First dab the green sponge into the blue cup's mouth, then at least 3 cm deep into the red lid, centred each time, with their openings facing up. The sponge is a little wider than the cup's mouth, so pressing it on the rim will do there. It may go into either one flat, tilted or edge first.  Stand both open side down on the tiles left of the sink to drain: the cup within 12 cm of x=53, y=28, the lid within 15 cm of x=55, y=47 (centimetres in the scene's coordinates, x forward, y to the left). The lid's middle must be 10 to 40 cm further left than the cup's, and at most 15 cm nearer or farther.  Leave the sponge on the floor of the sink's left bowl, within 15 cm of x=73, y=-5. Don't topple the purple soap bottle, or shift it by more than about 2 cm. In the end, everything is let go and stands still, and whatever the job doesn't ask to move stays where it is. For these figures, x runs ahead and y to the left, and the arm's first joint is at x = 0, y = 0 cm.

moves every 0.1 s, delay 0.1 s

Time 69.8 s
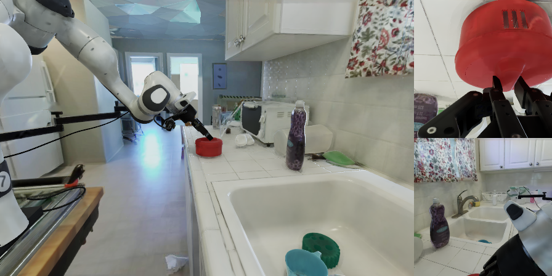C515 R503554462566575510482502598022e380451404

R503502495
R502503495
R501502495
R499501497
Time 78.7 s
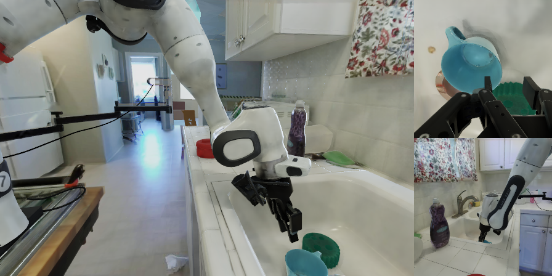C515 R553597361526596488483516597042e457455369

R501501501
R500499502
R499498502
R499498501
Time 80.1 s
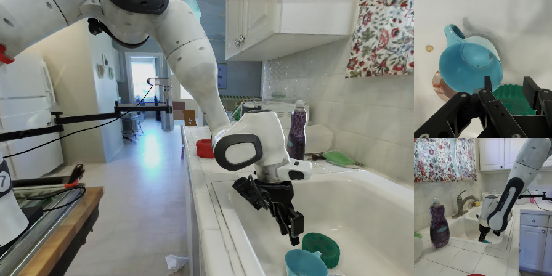C515 R554600361525596489480517596042e458458368

R513537494500496499500
R516532495500498498500
R516527497
R515518499501499497500
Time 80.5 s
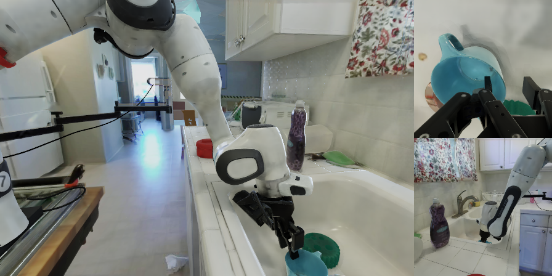C515 R554609359524596488476518595042e461464367

R512513501501499497500
R511508500
R509506500
R509505499
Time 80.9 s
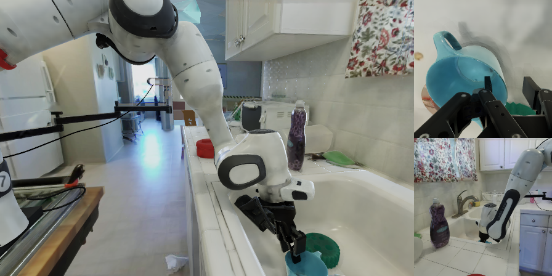C515 R555612359525596488476518595042e462468366

R508506499
R506506498501500498460
R504505499500500499460
R502503500500500500461
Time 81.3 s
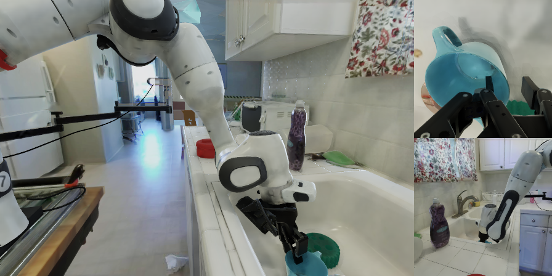C515 R557612359526596489476517595034e463469366

R501501501500500500471
R500499502500500500481
R499498501500500500491
R499498500
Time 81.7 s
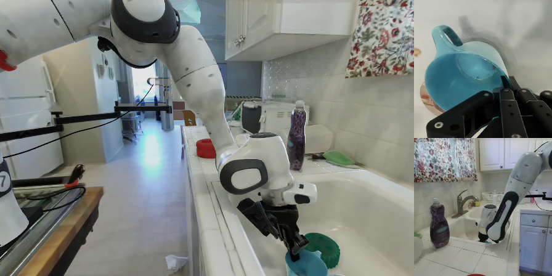C515 R558613359527596489476517595004e463470365

R499498500
R499498500
R499498500
R499498500
R499499500
R499499500
R499489500
R499480500
R498473500
R496468499
R493474497
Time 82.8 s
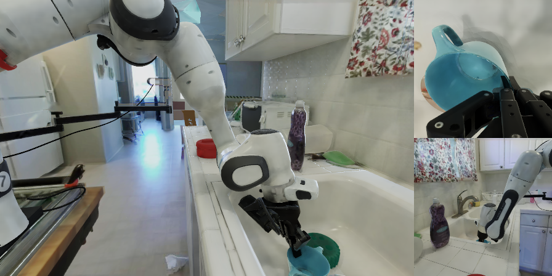C515 R559610360528595490476517596004e463468365

R490482496
R488490496498500503496
R488495495498500503496
R489496496498500503496
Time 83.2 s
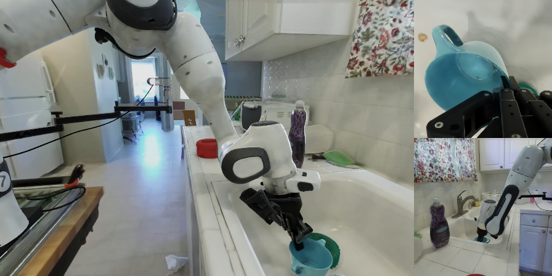C515 R560605360529595490476517596004e462464365

R491496497
R495495498
R497496499
R499498500
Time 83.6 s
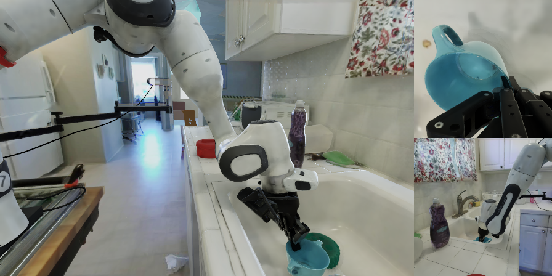C515 R557605359527596489475518595004e461463366

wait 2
R502502500
R502502501
R502502501
R502502501
R502502501
R502502501
R502502501
R498489507503500504496
R493476514506500508496
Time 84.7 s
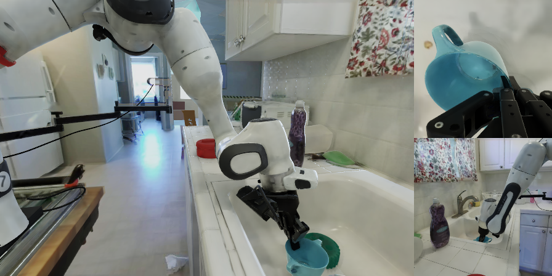C515 R557604359526596489475518595004e461461366

R488457523511499513496
R484440530514499516496
R481429533517498518496
R478425533518498519496
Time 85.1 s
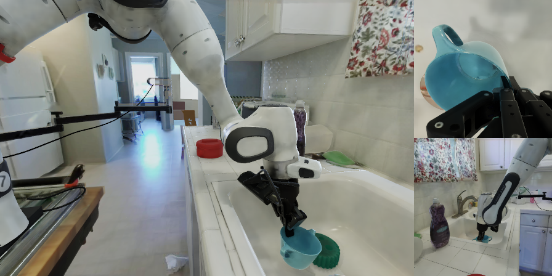C515 R554595365514599496475508596004e459454363

R475426533518497520496
R474429533518498520496
R474432534518498519496
R475435535519498519496
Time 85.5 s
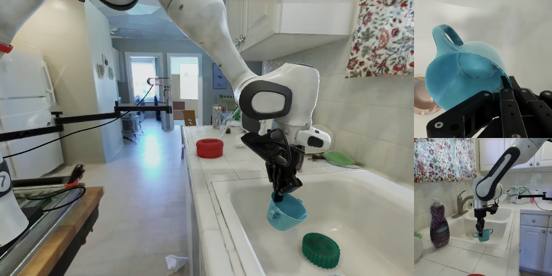C515 R547574374493599511474488596004e455440355

R474439536519498519496
R474442537519499519496
R474450539519499519496
R474456542519499519496
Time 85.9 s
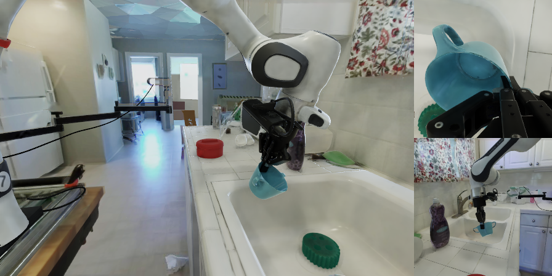C515 R537556383472593525477468592004e453435350

R475468544519499518496
R477477545518500517496
R484486538515500513496
R487495539514500513496
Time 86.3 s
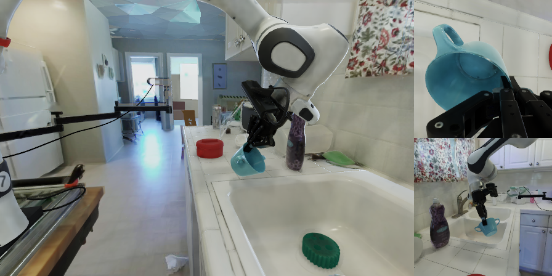C515 R527546395455581538484450585004e453435348

R488500542514501514496
R490502541513501514496
R491507543513501514496
R493509542512502513496
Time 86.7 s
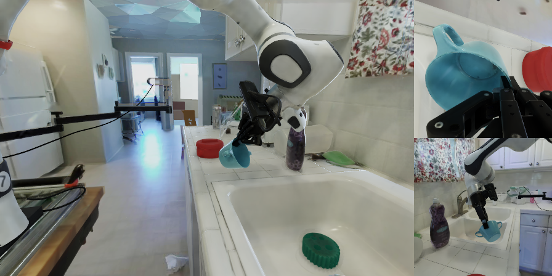C515 R520545406445570546489440579004e456439349

R495509540511502512496
R499507531509502510496
R502508525507503508496
R505508520506503507496
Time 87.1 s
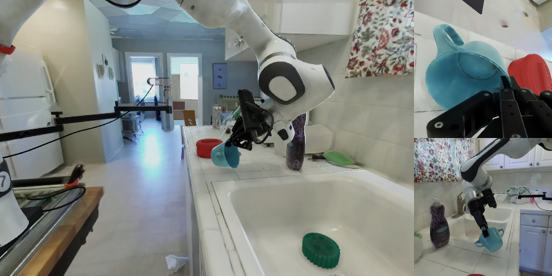C515 R515548415437560550495433574004e460446350

R506508518506503506496
R506507516505503506496
R506506515505503505497
R507504512504504504496
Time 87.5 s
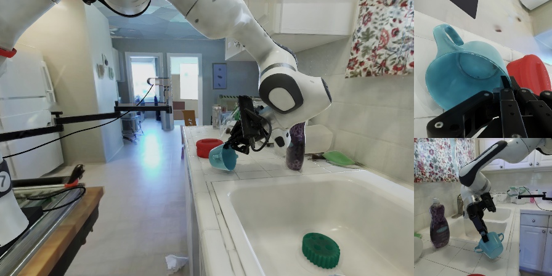C515 R514551419435555552498430572004e462450351

R508504510504504503496
R508504508503504503497
R509506508503503502496
R509506508503503502496
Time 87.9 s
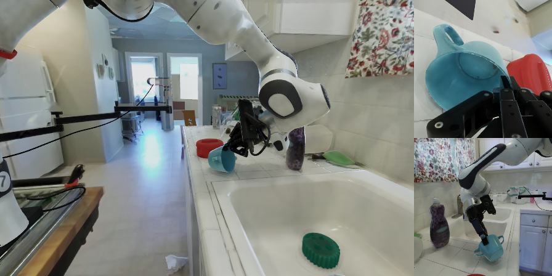C515 R514553420434554552499430571004e463452351

R509504508503503502496
R509502507503503502496
R509500507503503501496
R509500506503503501496
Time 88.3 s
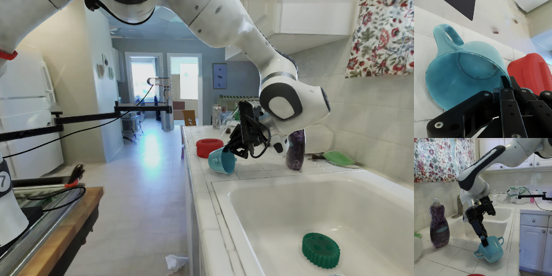C515 R514554420434553552499429571004e464454351

R508500506503504501496
R508500505502503501496
R506501504501503501496
R504500503
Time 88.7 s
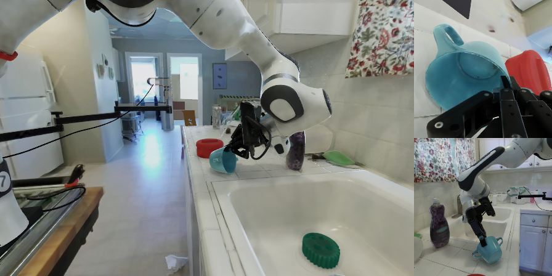C515 R515554421434552555501428569004e464455351

R501500502
hold
hold
hold
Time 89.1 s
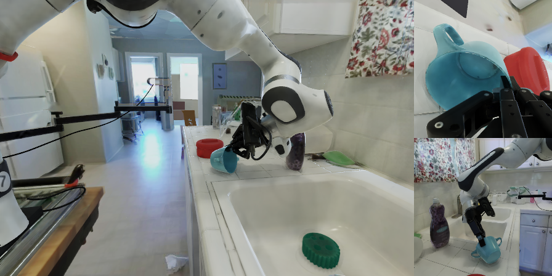C515 R516554422435551556503428569004e465456350

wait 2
R499501500500500500533
R499501500500500500533
R499501500500500500531
R499501500500500500521
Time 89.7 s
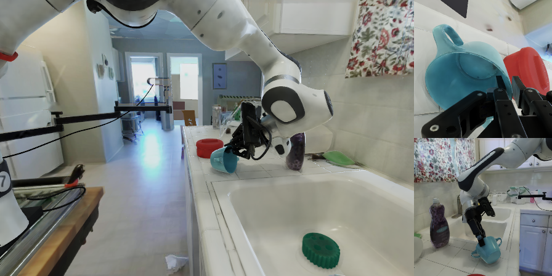C515 R516554422435551556503428569020e465456350

R499501500500500500511
hold
hold
hold
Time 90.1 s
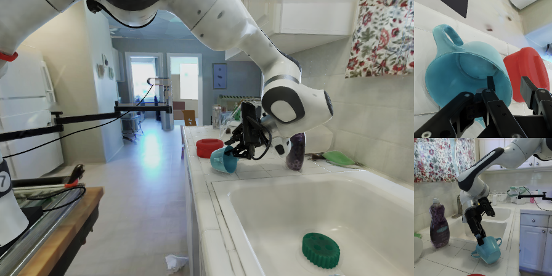C515 R516554422435551556503428569036e465456350

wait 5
R510491491
R520482483
R525474479498502497500
R525468476496503495500
R509471485491506491500
R494475496487509487500
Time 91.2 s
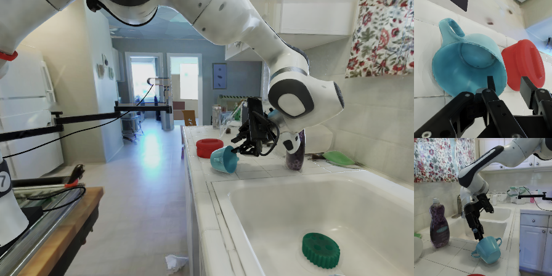C515 R523550418439554558503428570036e464453349

R480480504484512484540
R468482508482513483540
R462482507481514482540
R461482504482515482540
